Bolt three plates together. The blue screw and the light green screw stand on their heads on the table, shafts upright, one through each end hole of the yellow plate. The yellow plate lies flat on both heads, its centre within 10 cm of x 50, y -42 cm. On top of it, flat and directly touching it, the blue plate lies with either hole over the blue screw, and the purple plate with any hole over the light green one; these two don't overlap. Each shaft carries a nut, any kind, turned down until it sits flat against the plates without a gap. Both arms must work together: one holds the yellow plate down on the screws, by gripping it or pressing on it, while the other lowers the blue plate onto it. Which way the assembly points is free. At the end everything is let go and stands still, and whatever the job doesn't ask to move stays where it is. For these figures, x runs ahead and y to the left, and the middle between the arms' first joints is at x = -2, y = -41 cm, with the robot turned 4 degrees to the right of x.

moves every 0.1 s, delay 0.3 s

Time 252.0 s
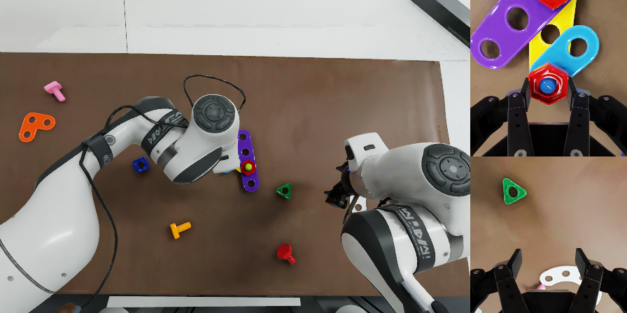C581 R573664257500600499550501586074e600556148 L494683284500600503422502437044e414587197

L499504496497570501490
L498504496496559501490e491509508
L497504495496538501490
L497504496497522501490
L497504495497511501490
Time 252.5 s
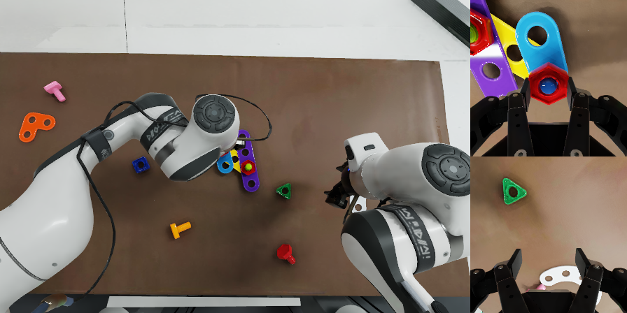C581 R573664257500600499550501586074e600556148 L495683284501600502402500522044e411589200

L497504495497506501490
L497504495497505501490
L497504495497504500490
L497504496497503500490
L497504497497502500490
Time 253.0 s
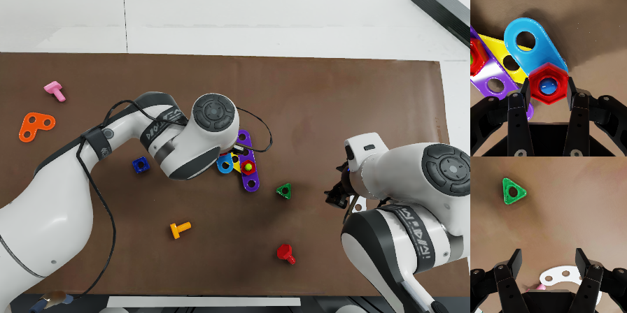C581 R573664257500600499550501586074e600556148 L495683284500600502406500533044e410590200

L497504497
L497504497
L497504497
L497504497
L497504497
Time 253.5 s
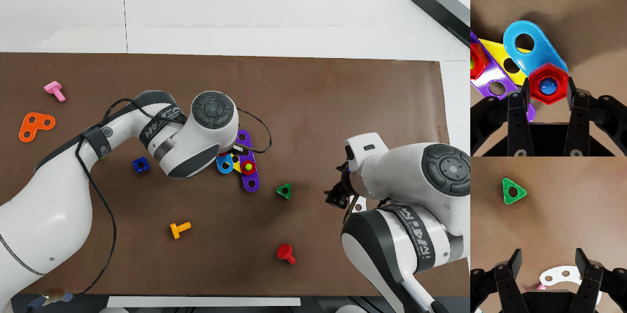C581 R573664257500600499550501586074e600556148 L495683283501600500407501536044e410591201

L497504497
L497504497
L497503497
L497503497
L497504497500499501530
L497504497500499501530
L498503497500499501530
L499502499500499500524
L502496503502499499511
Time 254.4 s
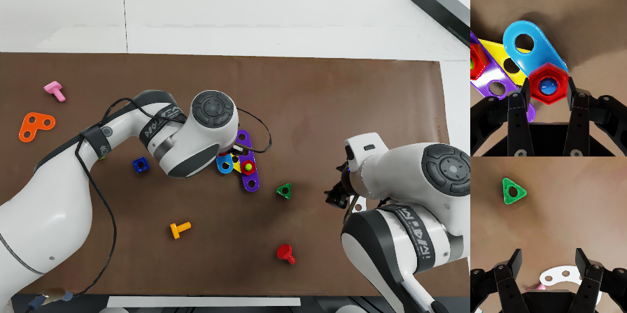C581 R573664257500600499550501586074e600556148 L494684282500600498407500536056e410591201

L503492504
L503491504503500499500
L503491503
L501492502
L500493501
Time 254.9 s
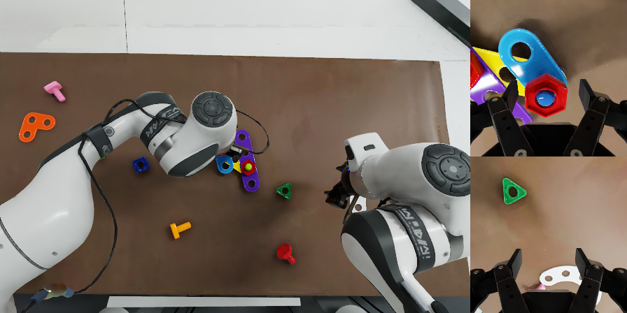C581 R573664257500600499550501586074e600556148 L494686282500600497407501536074e409592202

L499496500
L499498499
L500499499
L500498499
L501498499500477501500
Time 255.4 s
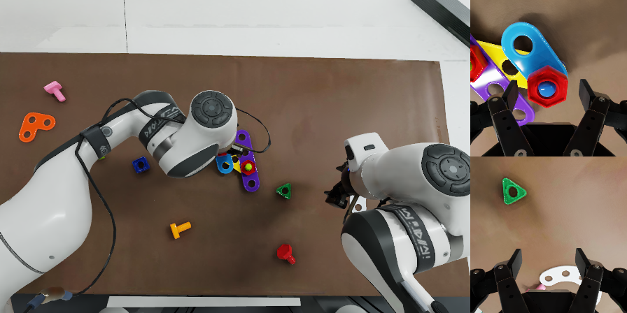C581 R573664257500600499550500586074e600556148 L494683283501600500407501536074e410591201

L501498498499455501500
L501499498499439500500
L501499498499432500500
L501499499499429500500
L500499498499428500500
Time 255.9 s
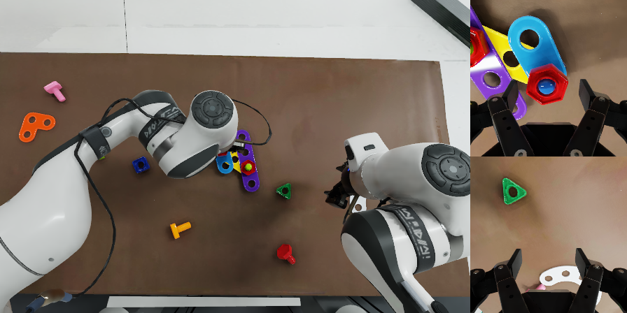C581 R573664257500600499550500586074e600556148 L494683283500600500400500501074e411590200

L501499498499427499500
L501499498499427499500
L501500498499427499500
L501500497499428499500
L502500497499428499500
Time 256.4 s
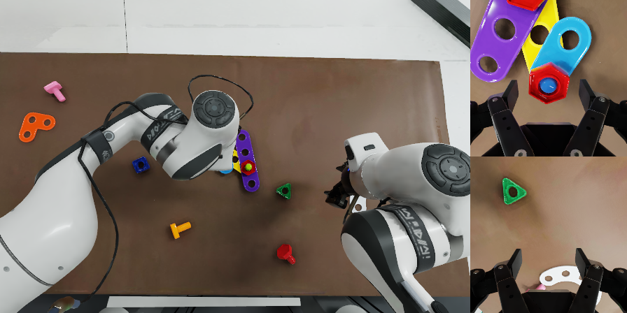C581 R573664257500600499550500586074e600556148 L494683284500600501443500418074e415587197

L502500496499428499500
L502501496499428499500
L502501496499428499500
L502501495499428499500
L502502495499428499500
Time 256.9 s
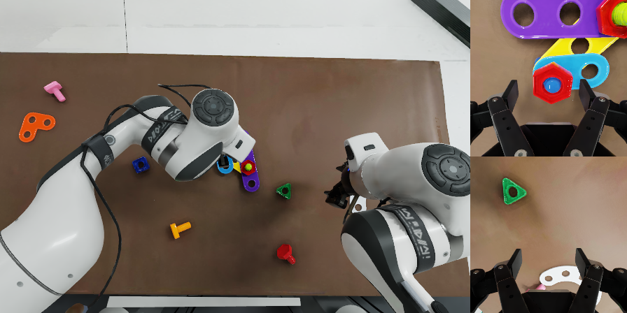C581 R573664257500600499550500586074e600556148 L494682284500600501545501411074e420585194

L502502494499428499500
L502502494499428499500
L503502494499428499500
L503502494499428499500
L503502493499428499500
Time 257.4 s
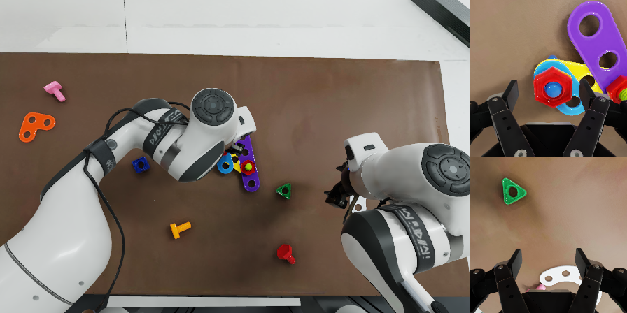C581 R573664257500600499550500586074e600556148 L494682284499600501599501487074e424584192

L503503493499428499500
L503503493499428499500
L503503493499428498500
L504503493499428498500
L503504492499428498500e517497487
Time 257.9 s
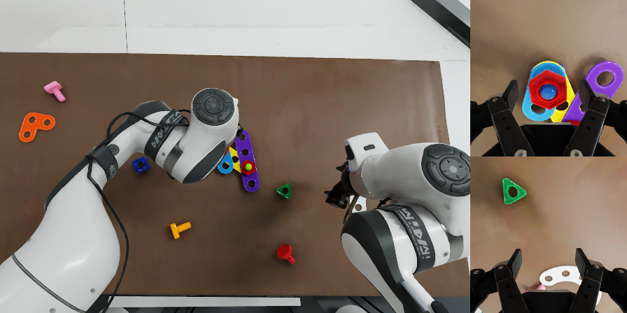C581 R573664257500600499550500586074e600556148 L494682285498600501566500575074e428583189

L504504492498441499500e516497489
L504504491499454499500
L505503491499472499500
L505504491498486499500
L504504492498494498500
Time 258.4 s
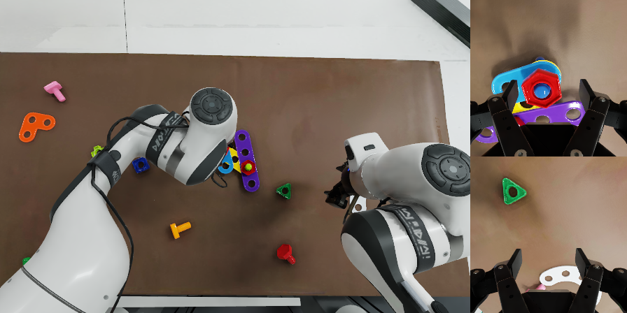C581 R573664257500600499550500586074e600556148 L493682285498600501495499600074e431582187

L504504492498498498500
L505504491
L506504491
L505504492
L503503494
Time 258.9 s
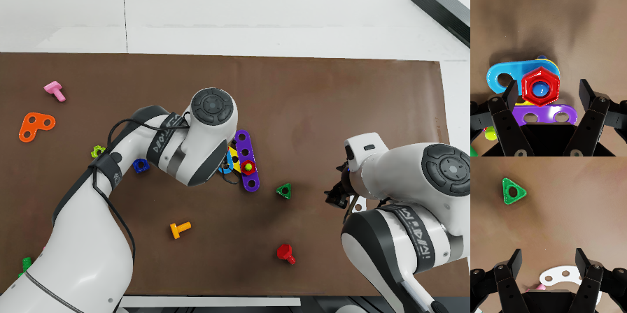C581 R573664257500600499550500586074e600556148 L493682285499600501482499598074e432582186

L501501497
hold
hold
hold
hold
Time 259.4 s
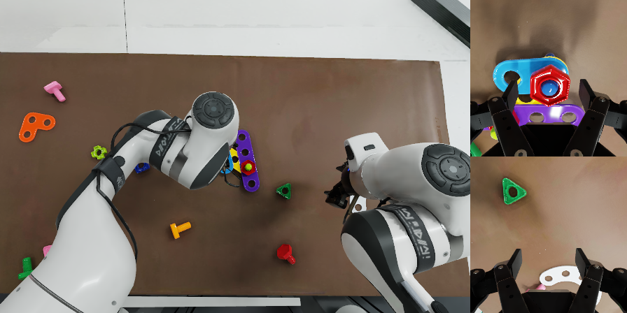C581 R573664257500600499550500586074e600556148 L494683283500600500482500598074e433582185

hold
L501501500500501500460
L501501500500502500460
L501501501500502500460
L501501501500501500460
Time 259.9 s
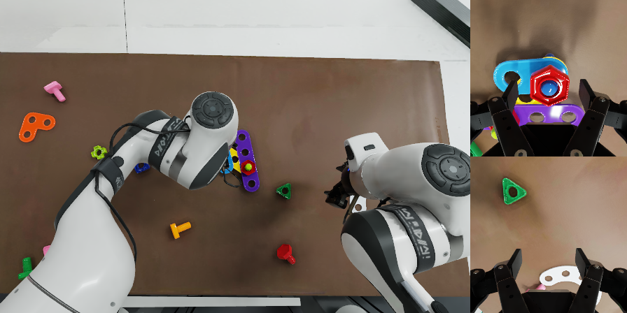C581 R573664257500600499550500586074e600556148 L494683283500600500483500598066e433582185

L501500501500500500460
L501500501500500500460
L501502501500508500460
L501503501500516500490
L501503501500538500490
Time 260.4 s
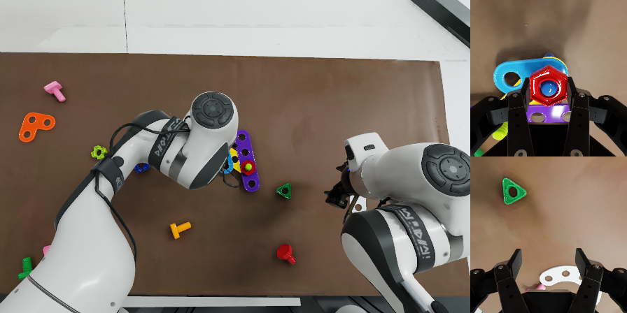C581 R573664257500600499550500586074e600556148 L494683283500600500484500599044e433582185

L500503501500555500490
L500503501500567501490
L498503501500573501490
L498504502501575502490
L497504503501576502490
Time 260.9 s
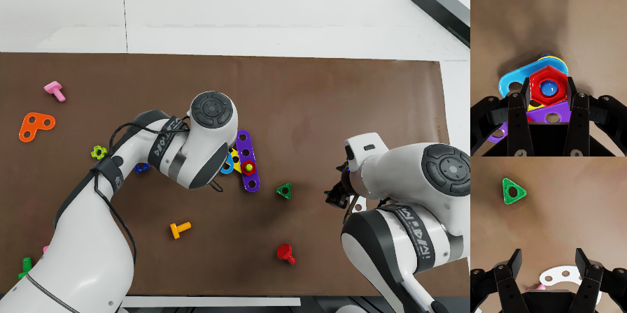C581 R573664257500600499550500586074e600556148 L495682282501600499543500590044e431582186

L497504503501576502490
L497504504501575502490
L497504505501575502490
L497504506501575502490
L497504507501575502490
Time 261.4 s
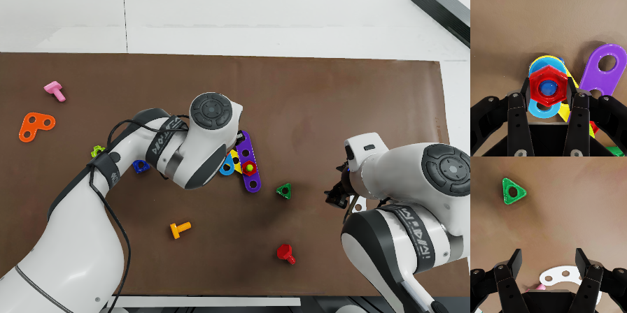C581 R573664257500600499550500586074e600556148 L495682281501600500598499520044e428581188

L497504507501575502490
L497504507500575502490
L496504507500575502490
L496503507500575501490
L497503508500575501490
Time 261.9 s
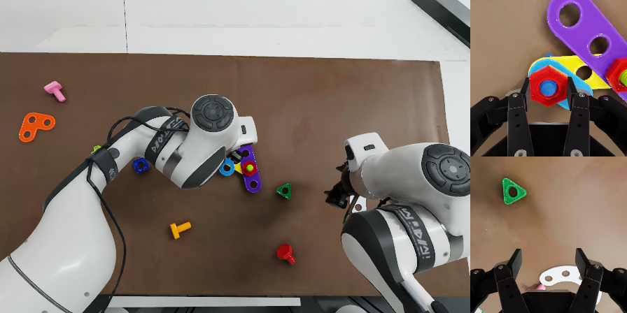C581 R573664257500600499550500586074e600556148 L495683281501600500561500421044e423582190

L497503509500575501490
L497503509501574501490
L497503509500574501490e490511513
L497503509500574501490e490512513
L497503510500575501490
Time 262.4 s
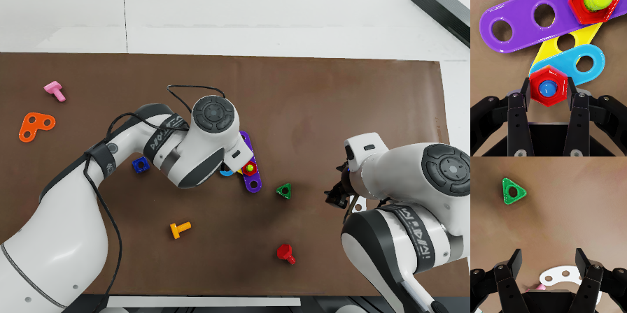C581 R573664257500600499550500586074e600556148 L495683280501600500473500404044e420583192

L497503510501575501490
L497503510500575500490
L497503510500575500490
L497503510499561500490
L497503510499547500490
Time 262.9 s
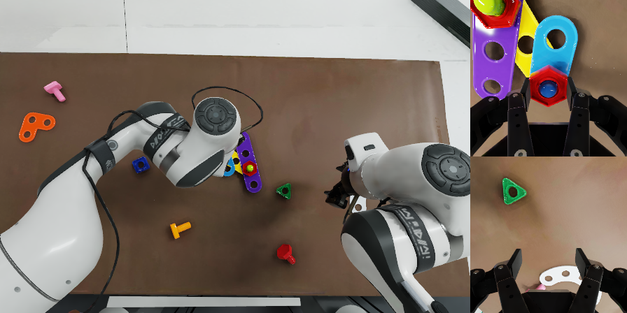C581 R573664257500600499550500586074e600556148 L495683280500600500401500483044e416585195

L497502511499527500490
L497502511500513500490
L497502511500505500490
L497502511
L497502511
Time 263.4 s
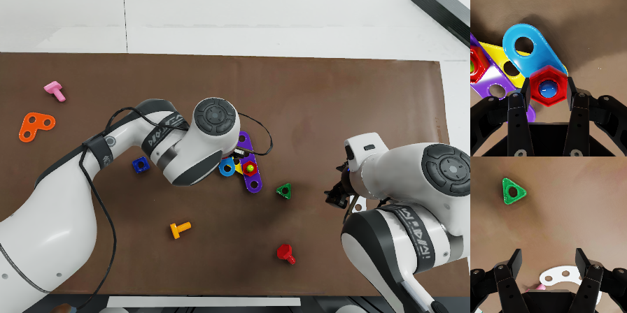C581 R573664257500600499550500586074e600556148 L495683280500600500406500533044e414586197

L497502511
L497502511
L498502510
L498503509
L499503506
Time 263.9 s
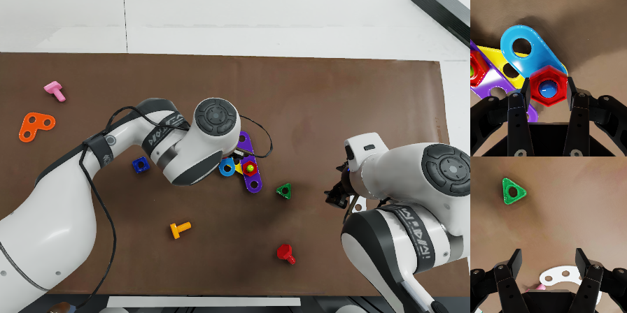C581 R573664257500600499550500586074e600556148 L495683281500600500406500535044e413587197

L499503503
L499503502
L499503501
L499503501
L499503501
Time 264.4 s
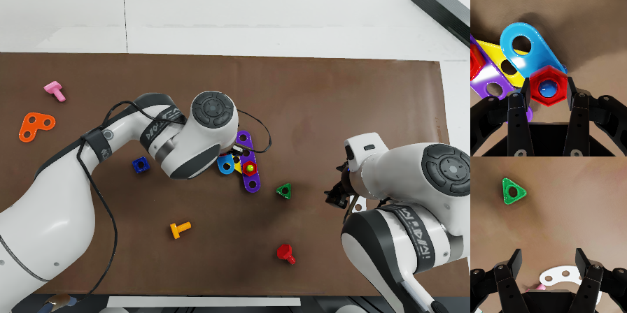C581 R573664257500600499550500586074e600556148 L494683283501600499406501534044e412589199

L499503501
L499503501
L499503501
L499503501
L499503501
L499503501
L499503501500499501530
L499503501500499501530
L500503501500499501530
L501501500500499500524
L503496499500500500511
L503492499
L503491499
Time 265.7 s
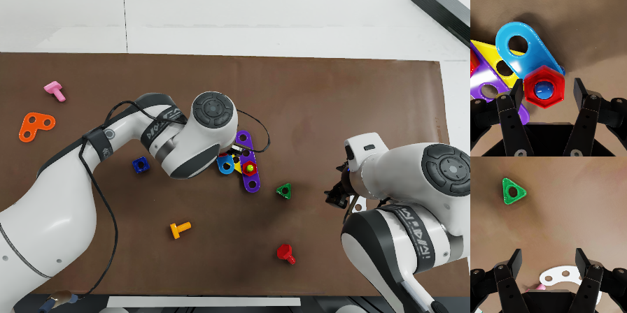C581 R573664257500600499550500586074e600556148 L493686283500600498406501533074e412590200

L502493497
L500494496
L498496496
L497496497
L496497497
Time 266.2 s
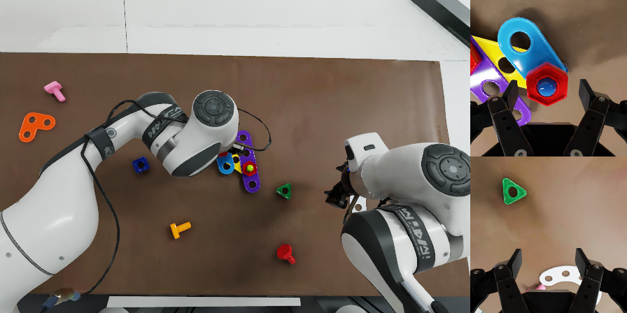C581 R573664257500600499550500586074e600556148 L495685284501600499406501534074e413590200

L496498497500477500500
L497499497500455500500
L498501497500439500500
L500501497500432500500
L502501497501429499500
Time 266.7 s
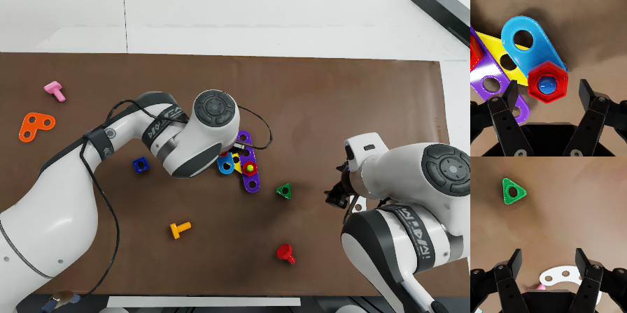C581 R573664257500600499550500586074e600556148 L494684284500600499401500515074e414589199

L502501498501428499500
L501502498501428499500
L500503498501428499500
L501504498501428498500
L501504498501428498500
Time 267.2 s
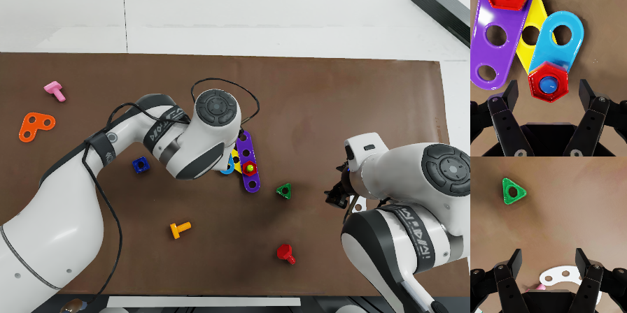C581 R573664257500600499550500586074e600556148 L494683283499600500430499429074e418587196

L500505498501428498500
L500505497500428499500
L500506496500428499500
L500506496500428499500
L500507497501428499500
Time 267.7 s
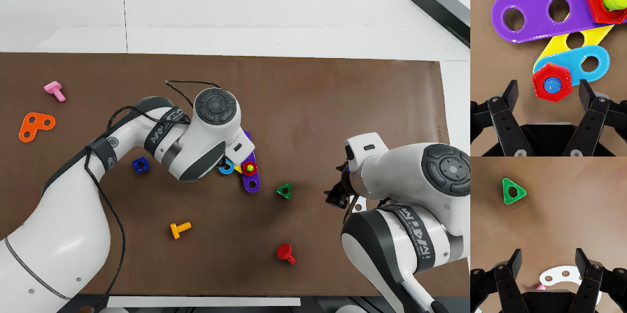C581 R573664257500600499550500586074e600556148 L494682284499600500519500402074e422585193

L500507497501428499500
L500507496500428499500
L500508495500428499500
L500508495500428499500
L500509496500428499500
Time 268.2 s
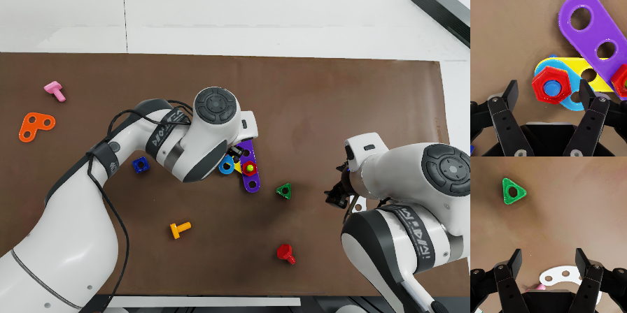C581 R573664257500600499550500586074e600556148 L494682284499600500592501461074e426584190

L499509495500428499500
L499510495500428499500
L499510495500428499500
L499510495500428499500
L499511494500428499500
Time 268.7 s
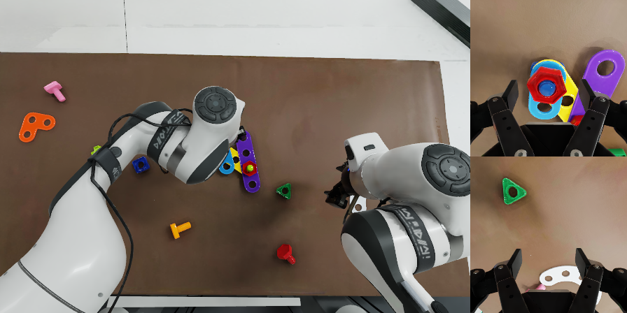C581 R573664257500600499550500586074e600556148 L495681284499600500578501563074e430583188

L499511494500428499500
L499512493499441499500
L498512493499453499500
L498512493499472499500
L497512493499485499500
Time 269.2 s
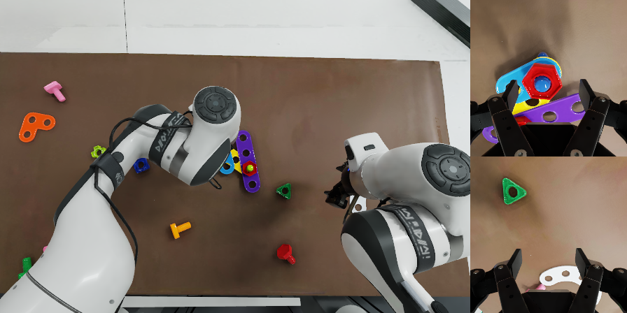C581 R573664257500600499550500586074e600556148 L495680285499600500505500600074e433583186

L498513493499494499500
L498513493499497499500e504499496
L499513492e504499496
L499513492
L500511493
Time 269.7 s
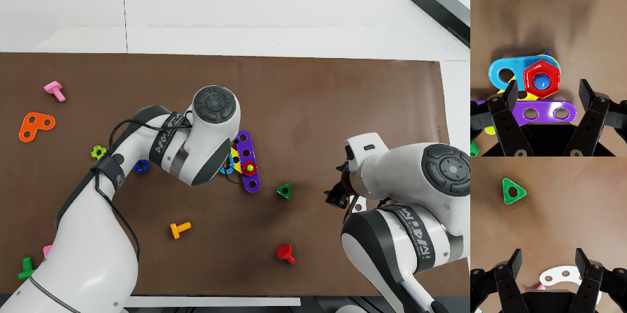C581 R573664257500600499550500586074e600556148 L495680285500600500481500598074e434582185

L499507495
L499503498
hold
hold
hold
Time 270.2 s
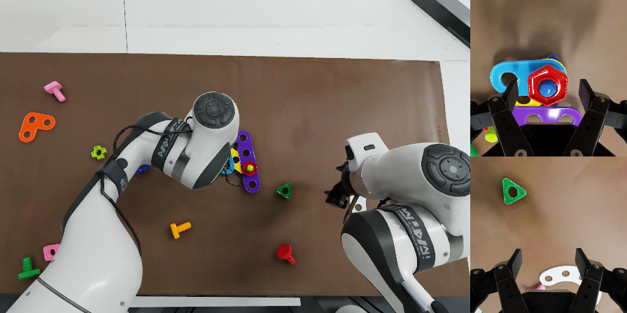C581 R573664257500600499550500586074e600556148 L494684283500600500480500598074e435582184

hold
hold
hold
hold
hold
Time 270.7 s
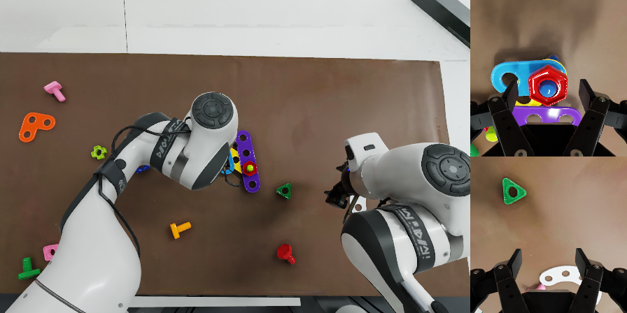C581 R573664257500600499550500586074e600556148 L494683283500600500480500598074e435582184

L500501501500501501460
L500501500500502501460
L500501500500502501460
L500501501500501501460
L499501501500501501460
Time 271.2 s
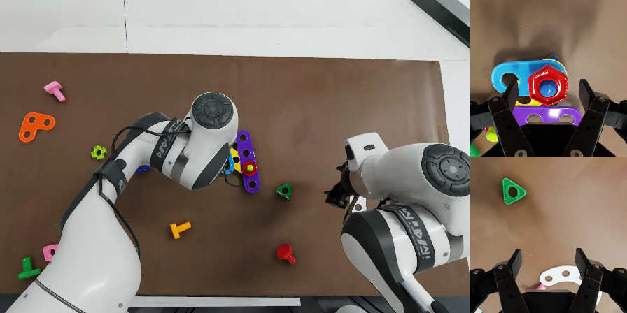C581 R573664257500600499550500586074e600556148 L495683283500600500481500598051e435582184

L499501501500500501460
L499502501500508501460
L499503501500516501490
L499503501500538501490
L499503501500556501490
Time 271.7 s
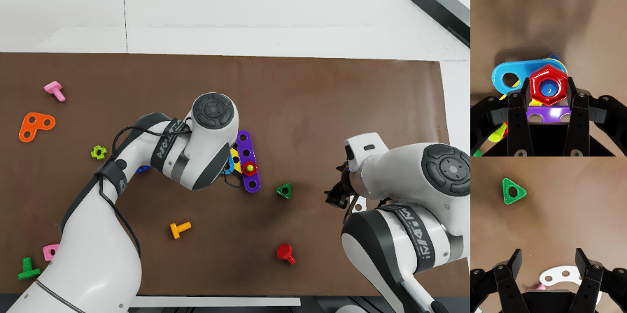C581 R573664257500600499550500586074e600556148 L495683283500600500483500599044e435582184

L499503501500567501490
L499503501500572500490
L499503501499574500490
L499503501500575500490
L499503501500575501490
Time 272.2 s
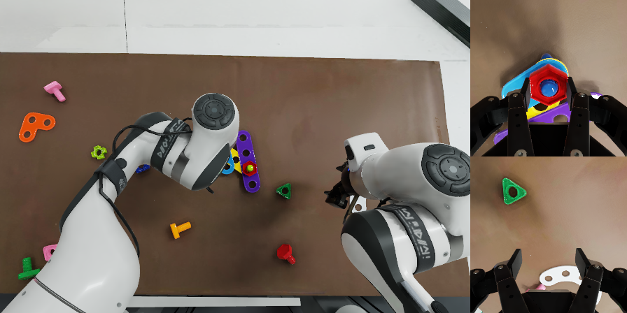C581 R573664257500600499550500586074e600556148 L495683282500600500550500586044e433582185

L499503502500575501490
L499503502500575501490
L499503503500575500490
L499503504500575500490
L499503504500575500490
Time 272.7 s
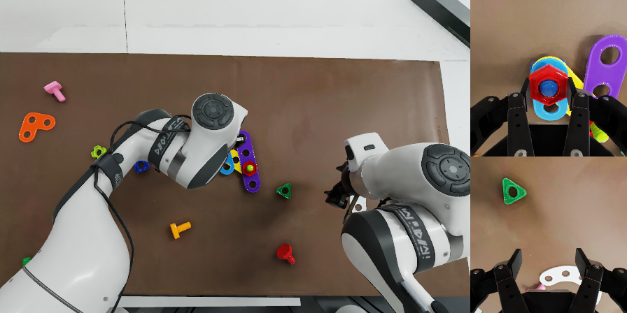C581 R573664257500600499550500586074e600556148 L495683282500600500600500503044e429582187

L499503504500575500490
L499503504500575500490
L499503504500575500490
L499503505500575500490
L499503505500575500490
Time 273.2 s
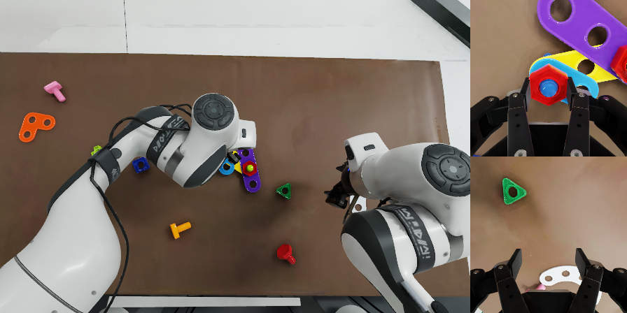C581 R573664257500600499550500586074e600556148 L494684281500600500546500411044e425583190

L499503505500575500490
L499503505500575500490
L499503506500574500490
L499503506500574499490
L499503506499574499490
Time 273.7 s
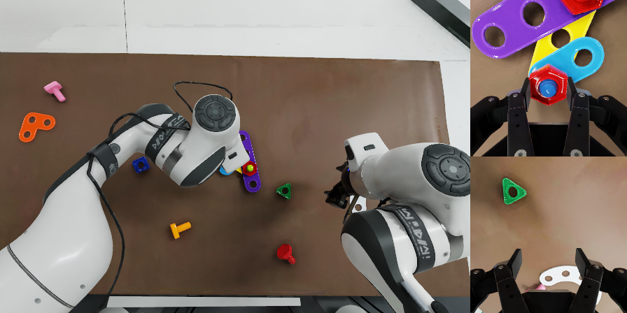C581 R573664257500600499550500586074e600556148 L494684281500600500448500415044e421584192

L499503506499574499490
L499503506499574499490
L499503506499561499490e488511512
L499503506499548499490e489511512
L500503506499528499490
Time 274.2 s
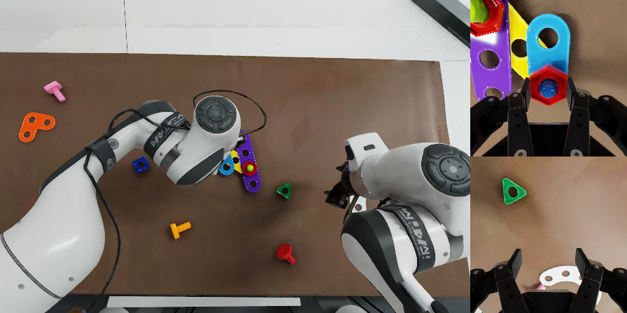C581 R573664257500600499550500586074e600556148 L494684281499600500401499490044e418585195

L500503506500514499490
L500503507500505499490
L499503507
L499503506
L499502506
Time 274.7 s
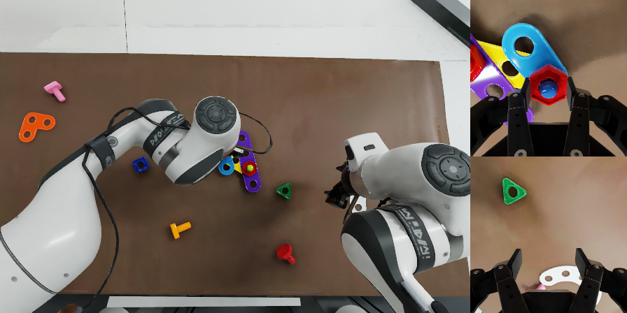C581 R573664257500600499550500586074e600556148 L494684281499600500405499530044e416586196

L499502506
L499502506
L499502506
L500502506
L500502506
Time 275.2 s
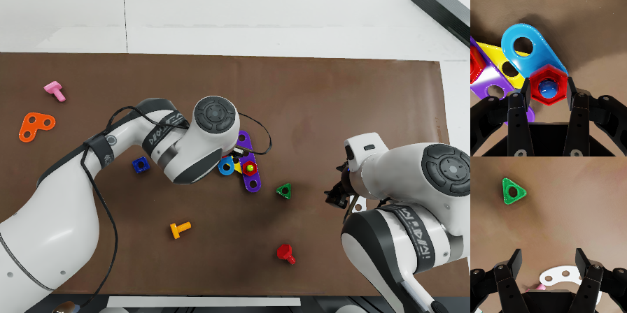C581 R573664257500600499550500586074e600556148 L494684281500600499405501531044e414587197

L500502506
L500502505
L500502505
L500502505
L500502505
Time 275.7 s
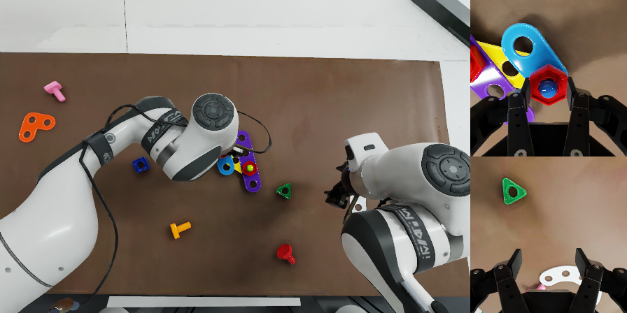C581 R573664257500600499550500586074e600556148 L494684282500600499405501531044e414587198

L500502505
L500502505
L500502505501499500530
L500502505501499500530
L500502505501499500530
L500501505501499500524
L503496504501499500511
L503492503
L503491502
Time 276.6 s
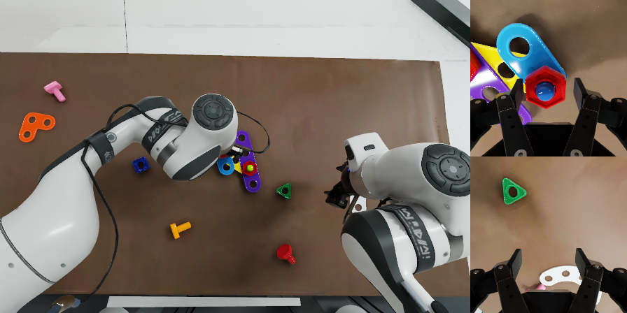C581 R573664257500600499550500586074e600556148 L493687282500600498405501531074e414588198

L503493499
L502495498
L499497497
L497498498
L495498499
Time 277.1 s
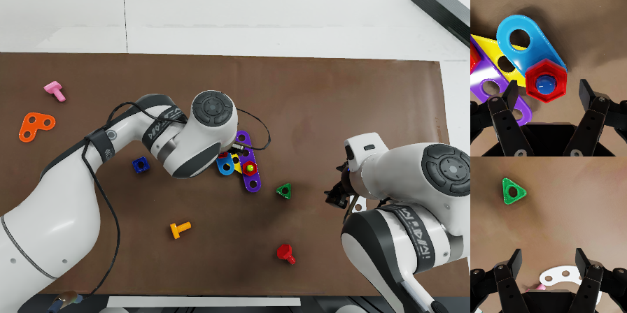C581 R573664257500600499550500586074e600556148 L495685283501600499405501531074e414589199

L495497497
L496496495
L497497494500478500500
L497498493500455500500
L498500492499439500500
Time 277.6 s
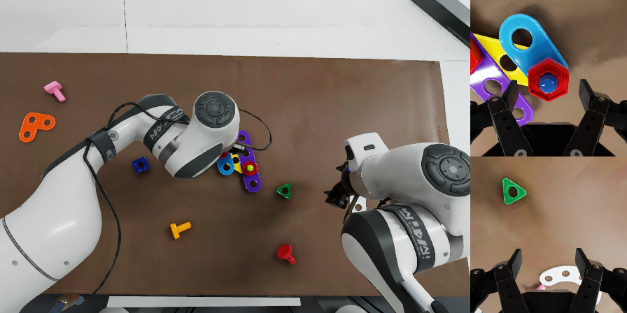C581 R573664257500600499550500586074e600556148 L495685284500600500405501531074e415589198

L500501491499432499500
L501501492499430498500
L501501493500429498500
L500502493500428498500
L500502493500428498500
